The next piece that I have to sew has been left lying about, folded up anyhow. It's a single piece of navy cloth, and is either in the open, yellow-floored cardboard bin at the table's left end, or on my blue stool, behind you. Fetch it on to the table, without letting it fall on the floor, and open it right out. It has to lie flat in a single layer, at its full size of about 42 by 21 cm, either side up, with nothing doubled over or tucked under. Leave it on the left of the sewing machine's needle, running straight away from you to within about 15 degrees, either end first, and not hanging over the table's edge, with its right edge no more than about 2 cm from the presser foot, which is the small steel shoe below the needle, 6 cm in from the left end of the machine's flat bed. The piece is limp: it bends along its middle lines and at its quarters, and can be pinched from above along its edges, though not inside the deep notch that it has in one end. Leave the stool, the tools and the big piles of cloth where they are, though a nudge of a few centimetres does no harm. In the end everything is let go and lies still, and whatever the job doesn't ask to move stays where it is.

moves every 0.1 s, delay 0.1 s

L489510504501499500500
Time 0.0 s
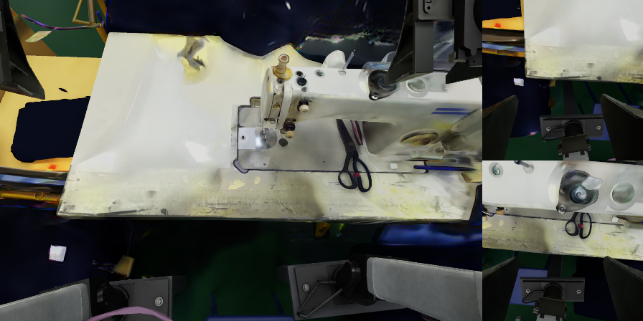C568 R563564311495589546600501509087 L428564300498589545600499507087

L479519509503499500500
L465531513504498501488
L460536514506499501488
L456539514507500500485
L456540514507501500491
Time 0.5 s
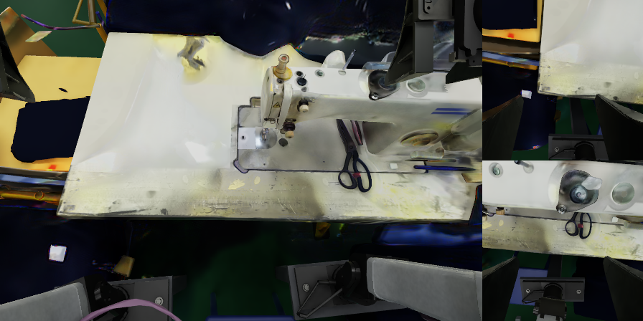C568 R563564311495589546600501509087 L414577307493587549599501513074

L456541516507502500487
L456546518506502499491
L455550519505501498487
L456551519505501498491
L457549520506501498487
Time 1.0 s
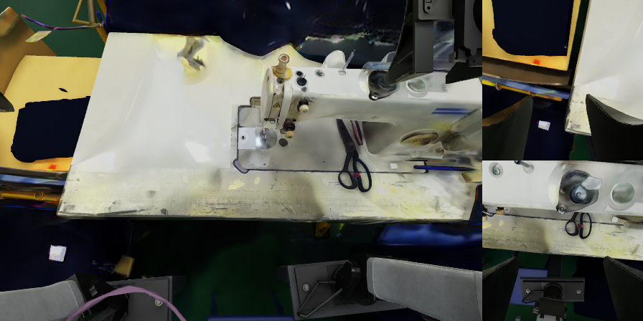C568 R563564311495589546600501509087 L389598316487580558598502519052

L458549520506501498491
L462546519505502498493
L467543517504502498500
L469539518503503498500
L469536519503503498500
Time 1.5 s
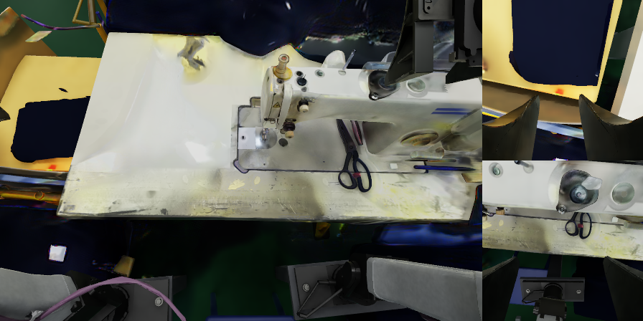C568 R563564311495589546600501509087 L373617323486577562598501521041

L465532523505503500500
L462527526506502501500
L463525526506502501500
L463526525506503501500
L469522521505503501500
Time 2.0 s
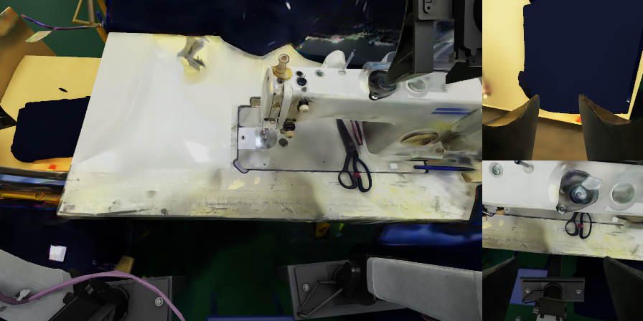C568 R563564311495589546600501509087 L360635330488576563598499521041

L473517518505503501500
L482505514505502502500
L488496511505502502500
L493491508504502502500
L493491508504502501500
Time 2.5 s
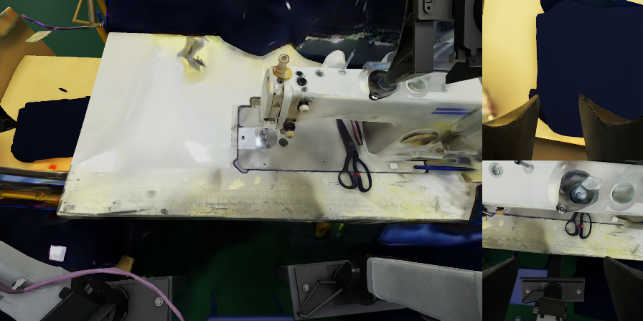C568 R563564311495589546600501509087 L353642334488576564598498520041

L494492507504502501500
L494492507504502501500
L496496504
L497498503
hold
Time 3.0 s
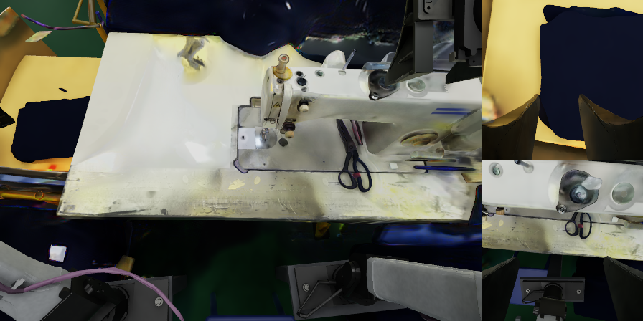C568 R563564311495589546600501509087 L352640336488573567598499519041

hold
hold
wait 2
L492510510494501499500
L484520520488501498500
L480530526484502499500
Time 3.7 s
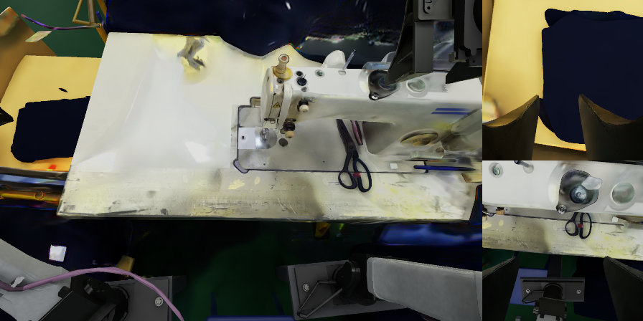C568 R563564311495589546600501509087 L349641338490575565598497518041

L480535525482502500500
L489531521487502502500
L493526516494502505500
L498522508496501504500
L500521504497500503500
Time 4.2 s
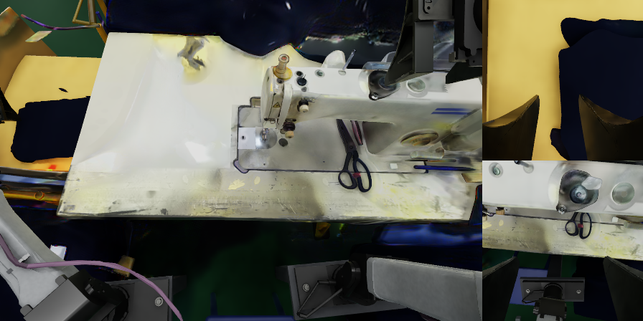C568 R563564311495589546600501509087 L342655346493585553599498516041

L504516501497500501500
L506512500497500500500
L508511499496500500500
L508511499496500500500
L508511498496500499500
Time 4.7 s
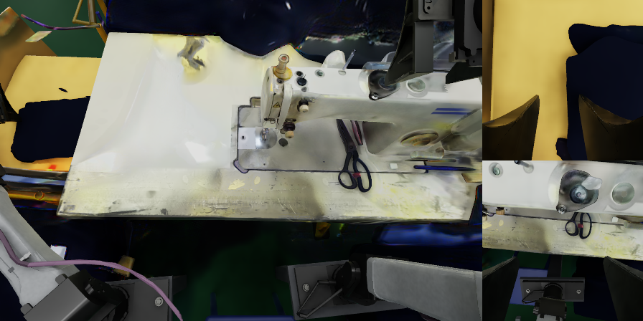C568 R563564311495589546600501509087 L341657347492584554599499517041

L509511498496500499500
L509510498496500499500
L508510497497500498500
L507507498497500498500
L506505498
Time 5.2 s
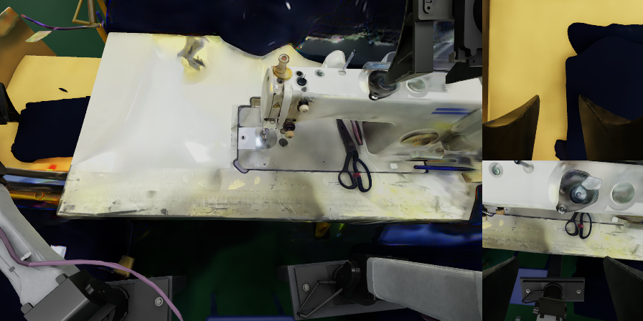C568 R563564311495589546600501509087 L341658347491585552599500517041

L504504499
L503503500
L503503499
L502503500
L501502500
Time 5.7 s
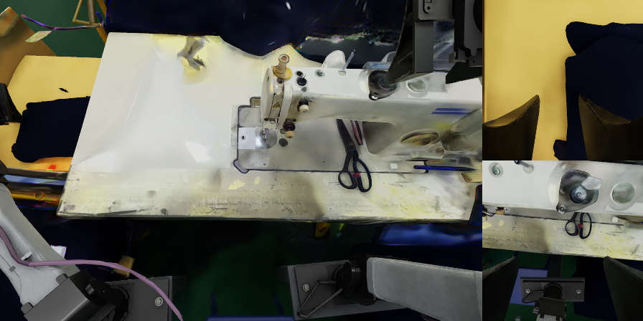C568 R563564311495589546600501509087 L342658346491586551599500516041

hold
hold
hold
hold
hold
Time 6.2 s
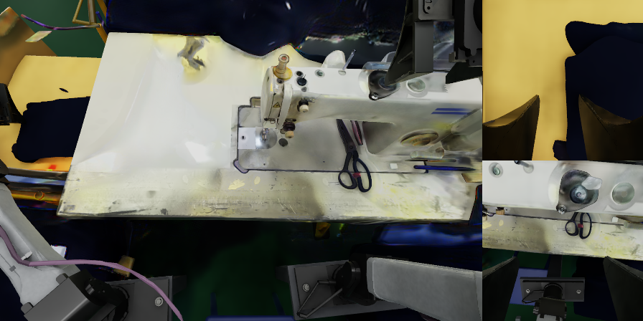C568 R563564311495589546600501509087 L342659346492586551599500516041

L504499501
L509497502
L510498500
L509496500
L508496501
L507495501
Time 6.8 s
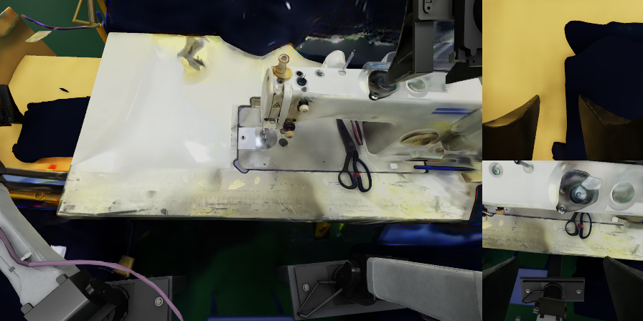C568 R563564311495589546600501509087 L343660346491586551599500517041

L507495501500501500490
L506495501500501500490
L505495500500501500487
L501496500500500500492
L499496500500500500488
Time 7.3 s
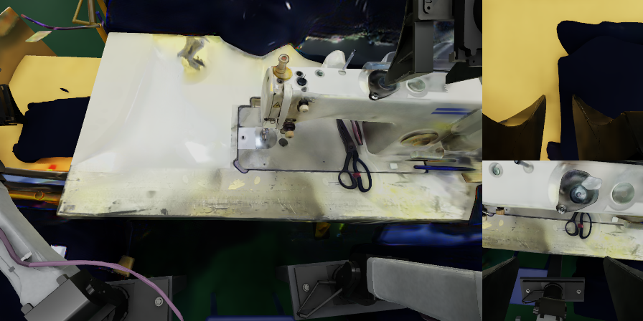C568 R563564311495589546600501509087 L346660347493586550599499516024

L496495500501499501492
L495495501501499501489
L497496500501500501492
L497496500501500501486
L498496500501500500490
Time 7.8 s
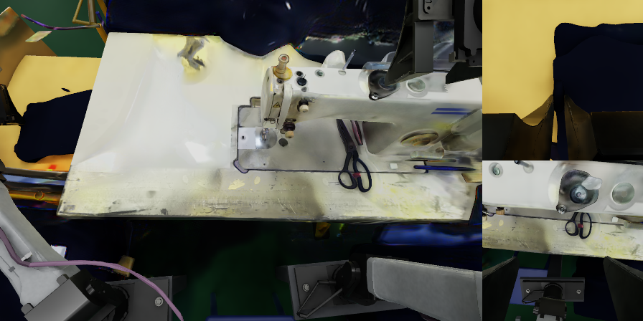C568 R563564311495589546600501509087 L346659347493586550599499516010

L497496500501500500492
L497496500501500500492
L497496501501500501492
L497496501
L497496500
L497496500
L498496501
L498496502
L498496502
L498496502
L498497502
L499498501
hold
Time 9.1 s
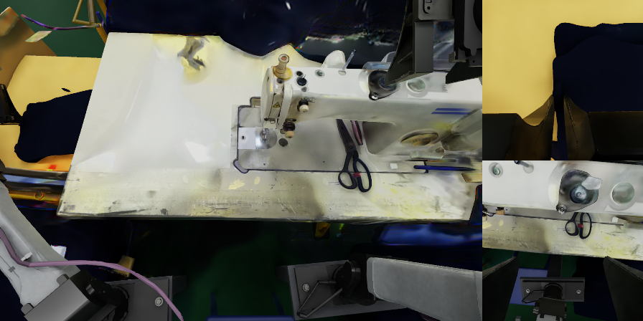C568 R563564311495589546600501509087 L346659347493586550599499516010

hold
L501484501502500503492
L503469501502500506492
L506451499503500509492
L506438501503500513492
L513432503504501514492
L518431504504501514492
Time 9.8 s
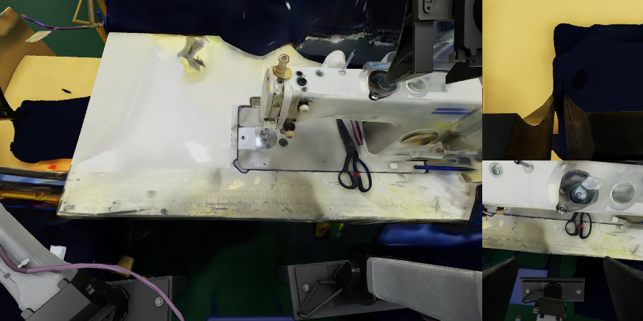C568 R563564311495589546600501509087 L349645346487584553599506515010

L527434502503502513492
L533436502503502513492
L539439501503501513492
L543442501504501512492
L547448500503501509492
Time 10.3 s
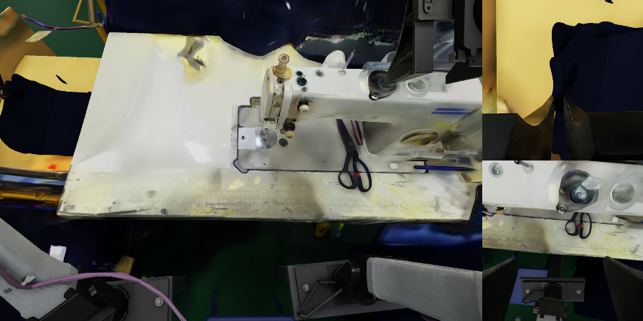C568 R563564311495589546600501509087 L365623347480579557598518509010

L550454498503500507492
L553462497503500505492
L557467496502500503492
L559472496502500502492
L561476494502501500492
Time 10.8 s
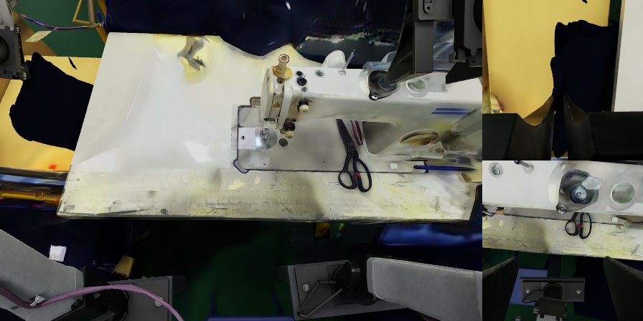C568 R563564311495589546600501509087 L387610348481577561598522502010

L562481492501501499492
L563484491500502498492
L563489490500502497492
L563492490501502497492
L561497489500501496492
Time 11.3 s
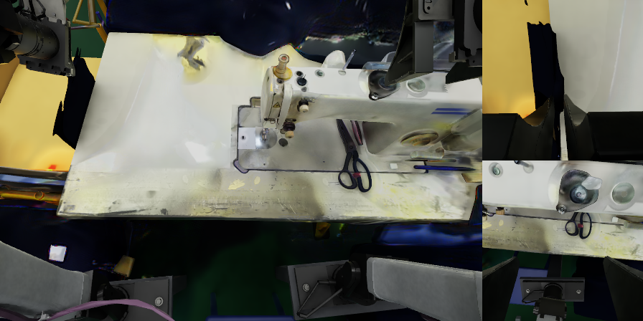C568 R563564311495589546600501509087 L415605346490578561598518493009

L559500489500501496492
L557505488499500495492
L557509487499500495492
L556511488499500494492
L556511489500500494492
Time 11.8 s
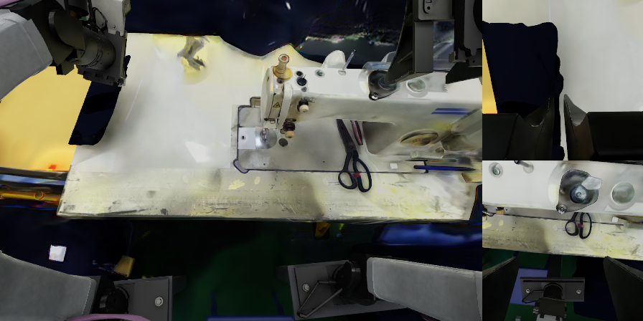C568 R563564311495589546600501509087 L442608342500581559598511484009

L549509490500500495492
L544508491501499495492
L538507492501498495492
L534508492500498496492
L529508493500498496492
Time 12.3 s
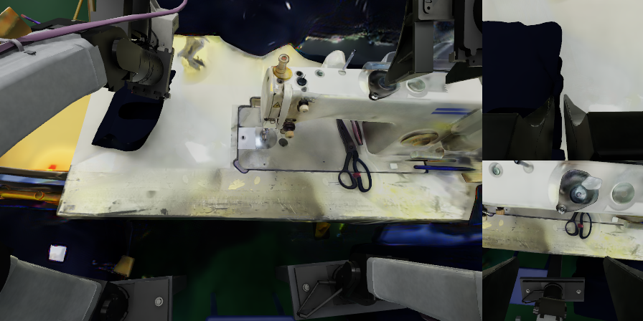C568 R563564311495589546600501509087 L463613338510582557597503478009

L524509494500498497492
L521512494499498498492
L521514493499498498492
L521516494499498498492
L521518493498498498492
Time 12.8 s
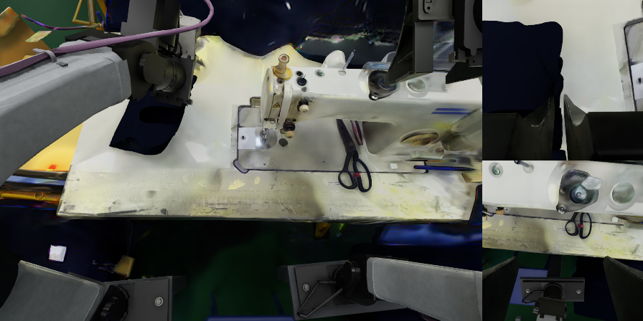C568 R563564311495589545600501509087 L475615336517581557597498475009

L521520493497499499492
L521522493496499499492
L520524493496499499492
L520523493496498499492
L512520494497498500492
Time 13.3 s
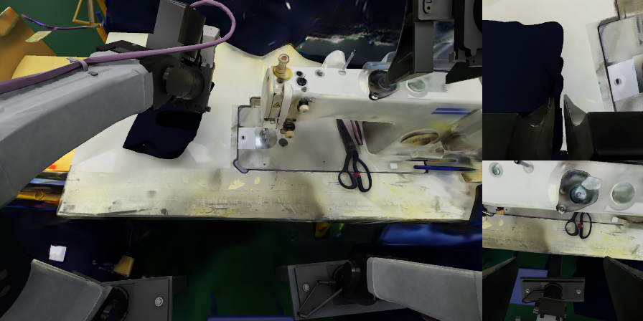C568 R563564311495589545600501509087 L484618334521581555596494472009

L505517496497497501492
L500514497498497501492
L499514498498497501492
L499514498498497502492
L498513498498497502492
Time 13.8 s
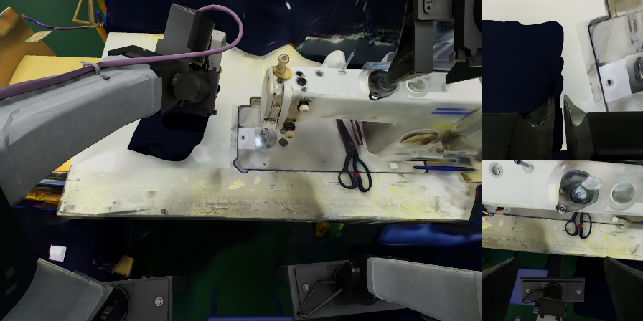C568 R563564311495589545600501509087 L486620334522581555596492473009

L498512497498498502492
L498508498
L498505499
L499502500
hold
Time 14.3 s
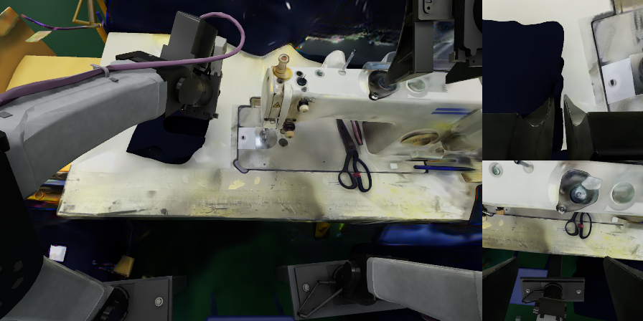C568 R563564311495589545600501509087 L486622333520582554596493474009

hold
hold
hold
L497503488499508499492
L495505477498517497492
L494505463497527496492
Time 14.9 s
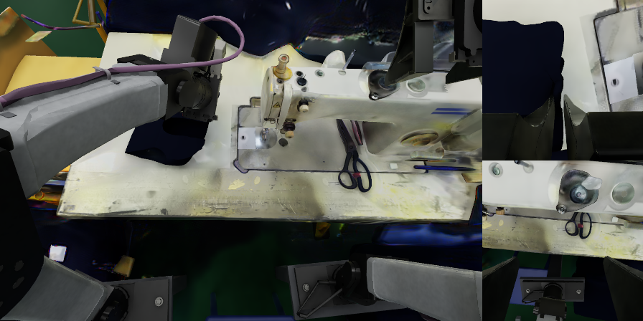C568 R563564311495589545600501509087 L485625331520583552596494472009

L496495459499535492492
L499492457502539492492
L504494454503543493492
L510498451503545495492
L512500450503545495492
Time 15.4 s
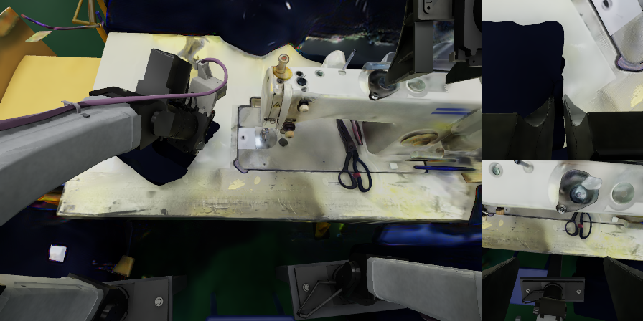C568 R563564311495589545600501509087 L482630313538585535578490439009

L514501452505543496492
L515502453506541496492
L519503453507539497492
L520503454507538498492
L519503459505533497492
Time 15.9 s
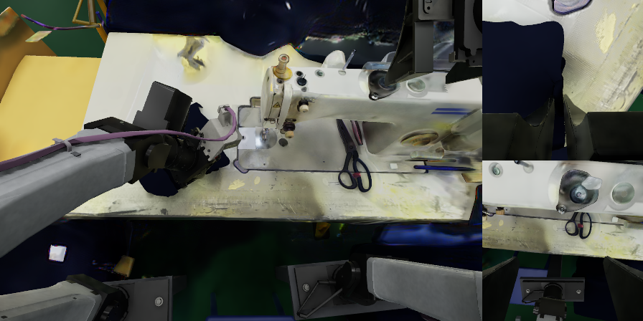C568 R563564311495589545600501509087 L484634296549585519542496409009

L516502465504529497492
L512500475502520496492
L510497482500513495492
L508496488498508495492
L508495489498506495492
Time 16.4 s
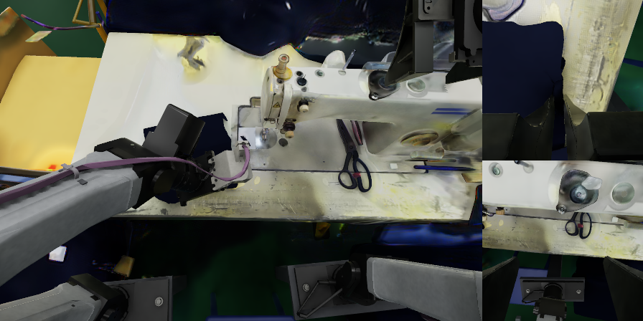C568 R563564311495589545600501509087 L486636288550586512519502402009

L508495490498506495492
L508495490498506495492
L507495491498505495492
L505496494499503496492
L503498497
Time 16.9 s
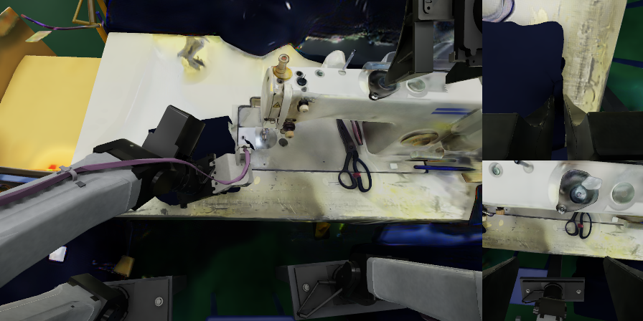C568 R563564311495589545600501509087 L488635286554584508514500401009

L501499499
hold
hold
hold
hold
L499499501500499501532
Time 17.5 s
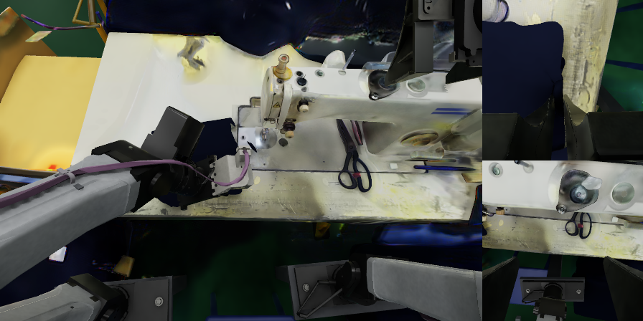C568 R563564311495589545600501509087 L489635285555583507513499401009

L499499501500499501532
L499498503501499501523
L498497506
L498495506
L498493506
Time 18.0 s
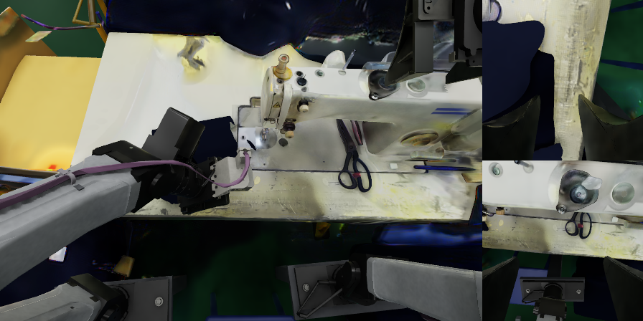C568 R563564311495589545600501509087 L489635284555583505512497401040

L496483506
L493473507503499501500
L481472508505505500500
L470475508507512499500
L460482506508518499500
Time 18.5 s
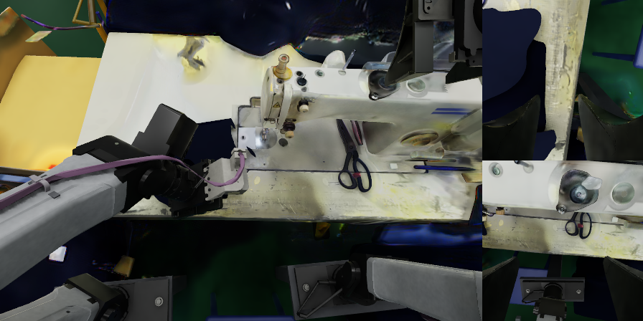C568 R563564311495589545600501509087 L481630279552585498511491401040

L459485505510523498500
L467486509512522497500
L475487513513521497500
L487488516513515498500
L494491517511510498500
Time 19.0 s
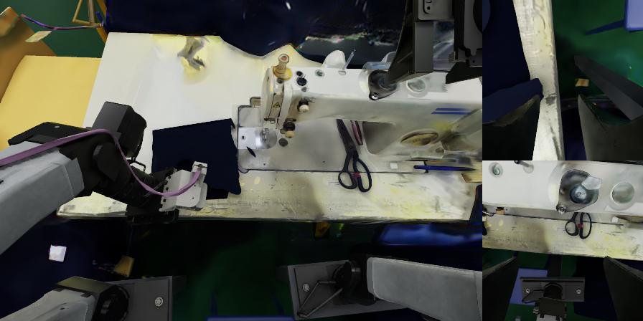C568 R563564311495589545600501509087 L468628275551585488492491401040

L498492515508506499500
L498492514506503499500
L498492514505501499500
L498493513505500500500
L499495509503500500500
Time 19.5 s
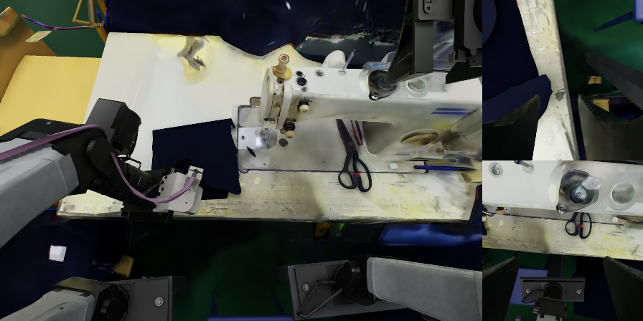C568 R563564311495589545600501509087 L467627277552585489485497401040

L499498505
L499499503
hold
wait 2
L498511501500502501500
L497522502500504502500
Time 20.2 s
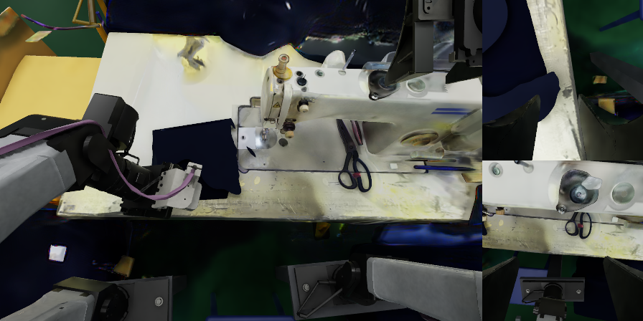C568 R563564311495589545600501509087 L467626279552585491484499401040

L497530501500505503500
L495535495498506505500
L495526491497504504500
L496517490497503504500
L497510491498502503500
